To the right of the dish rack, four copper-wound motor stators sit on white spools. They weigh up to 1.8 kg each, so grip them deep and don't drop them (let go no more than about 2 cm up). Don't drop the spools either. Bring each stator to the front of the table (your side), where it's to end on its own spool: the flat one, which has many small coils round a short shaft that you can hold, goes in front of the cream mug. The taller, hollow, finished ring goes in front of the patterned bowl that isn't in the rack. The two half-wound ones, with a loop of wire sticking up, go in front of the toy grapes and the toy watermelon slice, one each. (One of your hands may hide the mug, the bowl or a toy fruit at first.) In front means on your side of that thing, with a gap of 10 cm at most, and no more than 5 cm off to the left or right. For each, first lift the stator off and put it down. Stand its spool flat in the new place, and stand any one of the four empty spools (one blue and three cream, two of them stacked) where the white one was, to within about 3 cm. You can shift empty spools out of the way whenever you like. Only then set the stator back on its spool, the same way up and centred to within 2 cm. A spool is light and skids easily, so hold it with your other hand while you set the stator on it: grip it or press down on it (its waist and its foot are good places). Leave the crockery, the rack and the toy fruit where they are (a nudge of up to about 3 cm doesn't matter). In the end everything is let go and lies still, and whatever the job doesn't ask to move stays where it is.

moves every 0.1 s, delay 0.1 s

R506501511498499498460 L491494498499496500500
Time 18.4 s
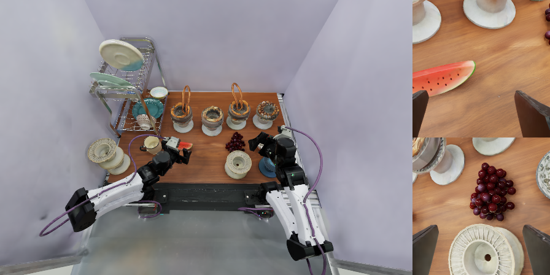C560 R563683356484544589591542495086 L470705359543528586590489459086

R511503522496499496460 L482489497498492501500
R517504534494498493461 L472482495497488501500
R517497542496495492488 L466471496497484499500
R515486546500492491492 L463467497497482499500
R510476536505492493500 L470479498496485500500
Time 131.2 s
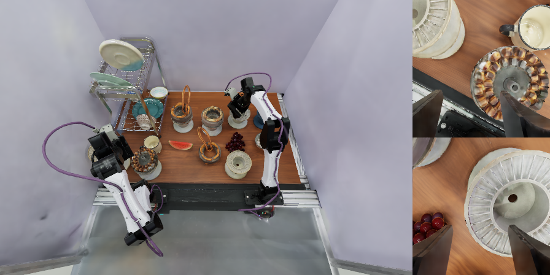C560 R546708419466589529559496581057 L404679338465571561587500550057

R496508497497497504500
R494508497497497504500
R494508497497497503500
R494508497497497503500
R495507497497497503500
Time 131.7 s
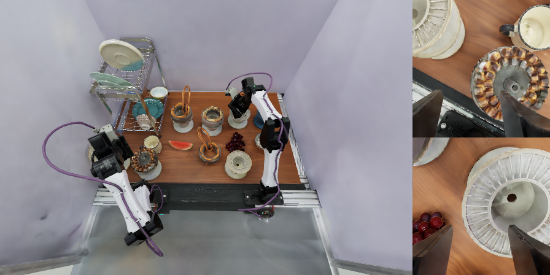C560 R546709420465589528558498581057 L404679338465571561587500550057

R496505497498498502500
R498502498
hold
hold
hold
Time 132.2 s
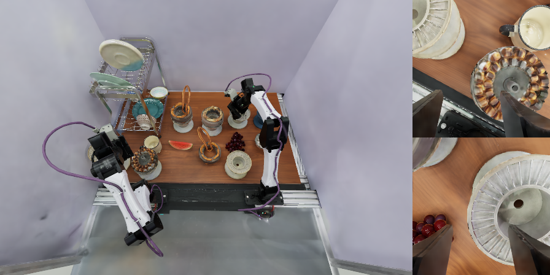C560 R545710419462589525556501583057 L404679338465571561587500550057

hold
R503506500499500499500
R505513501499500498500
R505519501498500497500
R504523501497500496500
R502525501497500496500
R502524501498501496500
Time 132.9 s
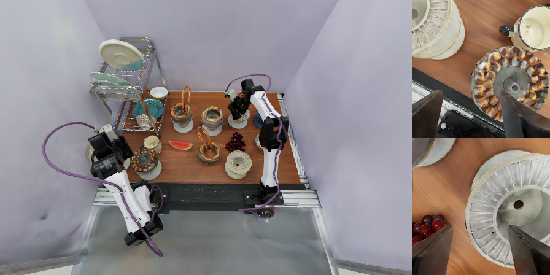C560 R545712419462589524556502583057 L404679338465571561587500550057

R502520501499501496500
R502518501499501496500
R502517502499501495500
R501519501499501495500
R500518501499501495500
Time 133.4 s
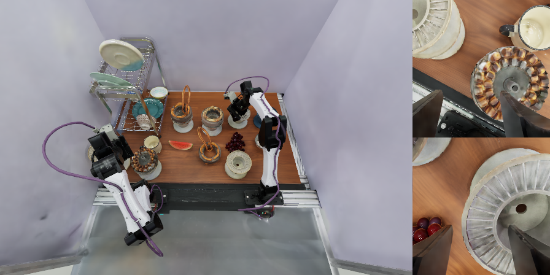C560 R546717419464591522556502583057 L404679338465571561587500550057

R500514501500501496500
R499511500500501497500
R498510499
R498510498499500497500
R499509499499500497500
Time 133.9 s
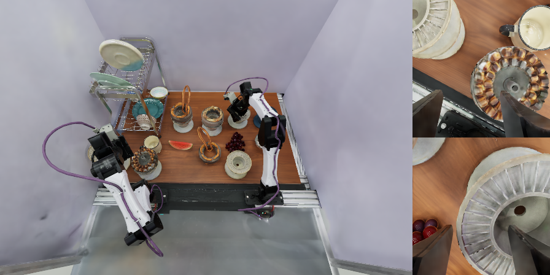C560 R546719420465591522556501583057 L404679338465571561587500550057

R498508498
R498507498
R499504499
hold
hold
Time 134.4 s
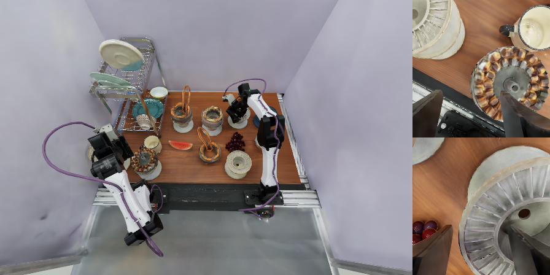C560 R546721419467592521556501583057 L404679338465571561587500550057

hold
R500498501
R500498501
R500498501
R500498501
R500498501
R500498501
R500498501
R500498501501500500460
R500498501501500500460
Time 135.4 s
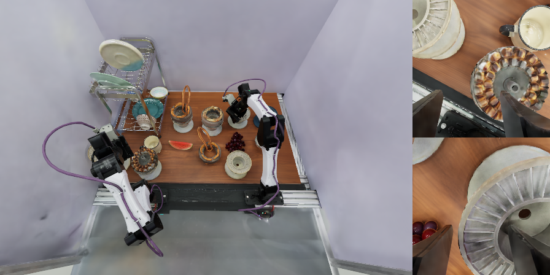C560 R546721419468592521556501583052 L404679338465571561587500550057

R500498501500500500460
R500499500500500500464
R500499500500500500464
R500499500500500500464
R500489500
R500479499
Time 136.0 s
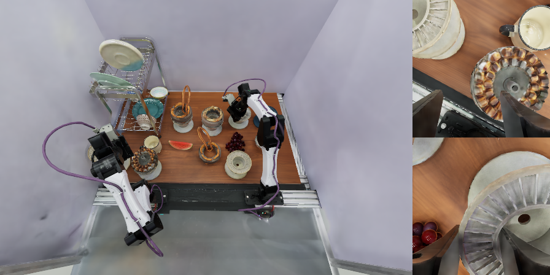C560 R546721420467592521556501583037 L404679338465571561587500550057

R500461497501501501490
R500447494
R500439481501503501490
R499434469500505500490
R498441457500506500490
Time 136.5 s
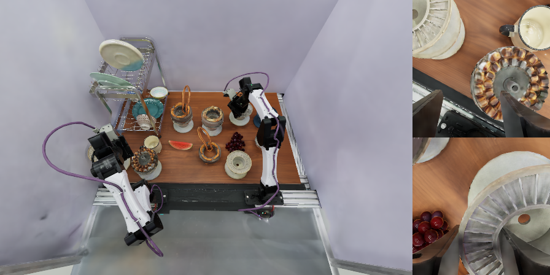C560 R546710419468592521558502582037 L404679338465571561587500550057

R495441452501506499490
R493445451504505499490
R495461462503504499490
R494475462501505499490
R493484461500505498490
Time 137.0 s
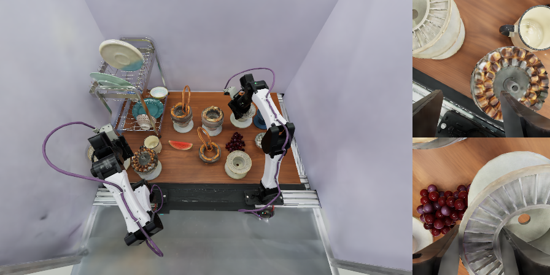C560 R544694404469592523562502578037 L404679338465571561587500550057

R491487455499506497490
R491482465502504498490
R487478467505504500490
R486481466505505500490
R483486459503505499490
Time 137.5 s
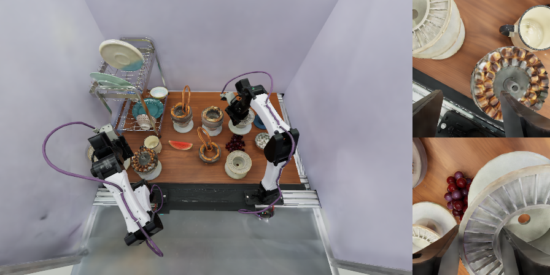C560 R539692391472594520565503576037 L404679338465571561587500550057

R485486469504504500490
R481486473505503500490
R479488474505504500490
R474489469504504500490
R479490475504503501490
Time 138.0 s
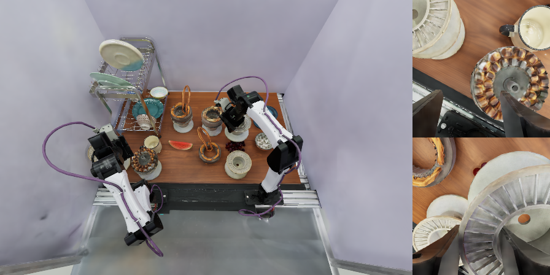C560 R531689378474594520566502575037 L404679338465571561587500550057

R478489476505503502490
R478489477505504501490
R473490473505503500490
R476490477505502501490
R476490479505503501490
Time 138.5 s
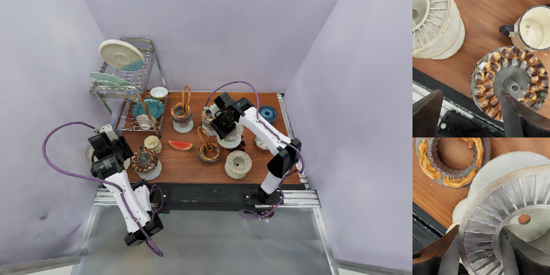C560 R519688367474594519565503576037 L404679338465571561587500550057

R477489481505504501490
R471488478505503501490
R474488482505502502490
R473489484505503502490
R472494486504503501490
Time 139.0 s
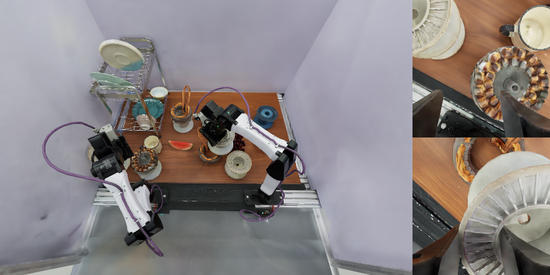C560 R509687358473594520564502577037 L404679338465571561587500550057

R466497483504503500490
R472497486503502500490
R472499486503502500490
R472499487504503500490
R466500485504502500490
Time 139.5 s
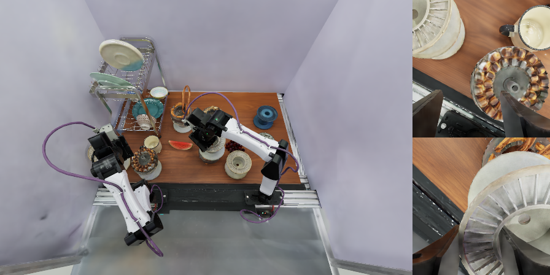C560 R496687350472594520564503577037 L404679338465571561587500550057

R471500487504501500490
R471503488504501501490
R471505491504502501490
R464505490505501501490
R469503492505501502490
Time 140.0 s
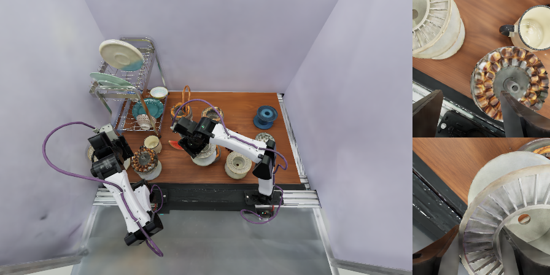C560 R484690343473594520563502578037 L404679338465571561587500550057

R468505492505500502490
R468505493505500502490
R459505495505500503490
R467504495505500502490
R470510494504499501490
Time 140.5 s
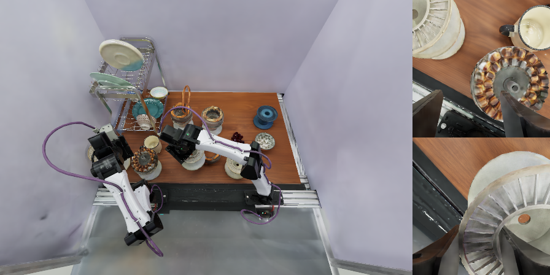C560 R470694338471594520560502580037 L404679338465571561587500550057

R473513494504499500490
R466514495505499502490
R467523496505499502490
R472530496505499501490
R476529498505499502490
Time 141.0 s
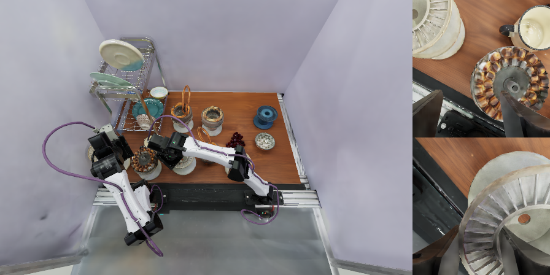C560 R459703334471594519558501582037 L404679338465571561587500550057

R481527502505500504490
R487527504505500503490
R491525504505501503490
R491516505505501504490
R490510505505501505490
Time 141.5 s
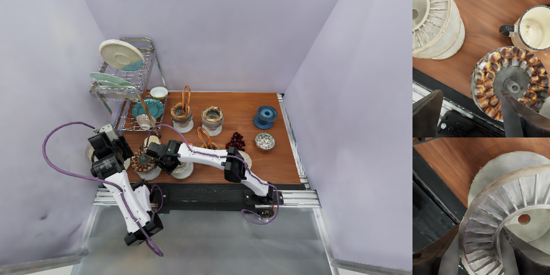C560 R455715332472594518557501582037 L404679338465571561587500550057

R492506504505501504490
R493505504505501504490
R496506503505501503490
R497507503504501502490
R498505502504500502490
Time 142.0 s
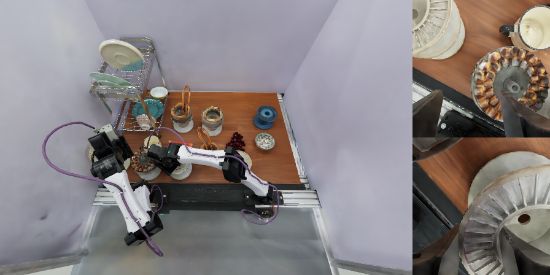C560 R453720333470594519557501582037 L404679338465571561587500550057

R496501503504500503490
R497501503504500502490
R499500502504500501490
R501499501504500501490
R501499502504500501490
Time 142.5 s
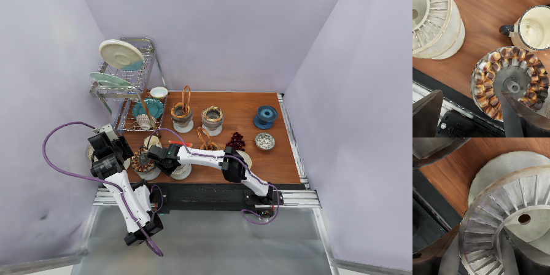C560 R452721333469593520557502582037 L404679338465571561587500550057

R501499501504500501490
R502499501503500500490
R502499501
R502499501
R502499502
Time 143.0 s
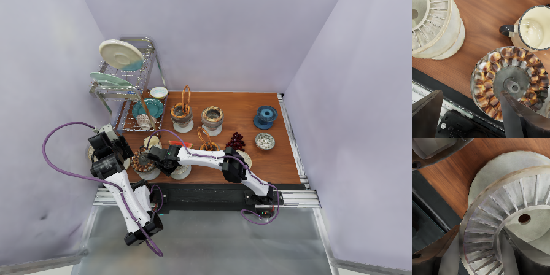C560 R452722333468592521557500582037 L404679338465571561587500550057

R502499502
R502499502
R502499502
R501499502
R502499502501501500522
R501499502501501500522
R501499502501501500521
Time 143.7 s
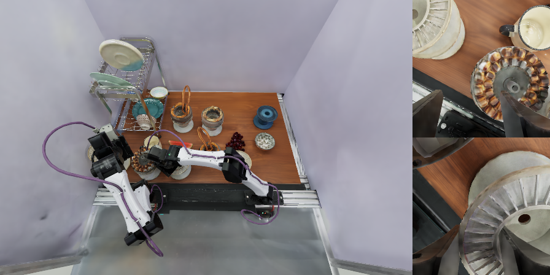C560 R453722333469592523557499582047 L404679338465571561587500550057

R498495499
R497495498
R497495498
R497495498
R497483498499499503500
R497472498500499505500
R497457498502500506500
R497444499503501508500
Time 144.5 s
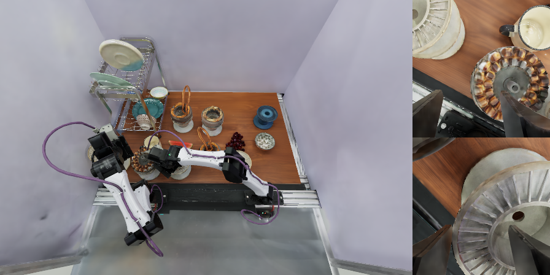C560 R454721334470592524558497582058 L404679338465571561587500550057

R510447501503504507500
R526459502502508504500
R542477504501510500500
R550493506500511498500
R551503510499512497500
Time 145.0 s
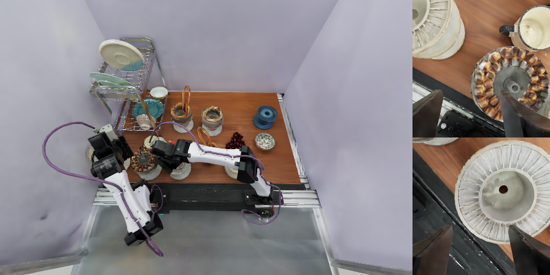C560 R457703334462588528560501580058 L404679338465571561587500550057

R533506511500510499500
R529504514501510501500
R530503514501509502500
R540505512501509501500
R531501513501508501500
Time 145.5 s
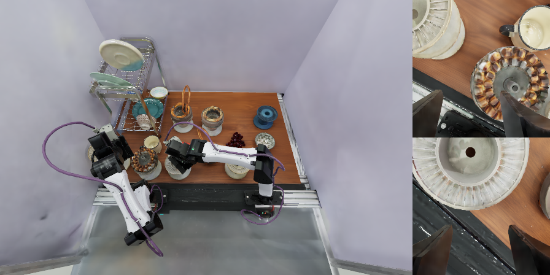C560 R476704334468590530568499574058 L404679338465571561587500550057

R529500513501509502500
R530503513501509501500
R541510512500509499500
R533508511500508499500
R532505512501508500500
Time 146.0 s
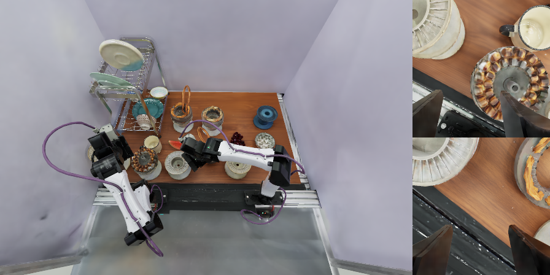C560 R491703337470590533574499568058 L404679338465571561587500550057

R533505511501508501500
R542509511500508499500
R534508511500507499500
R532506511500507499500
R534509509500506499500
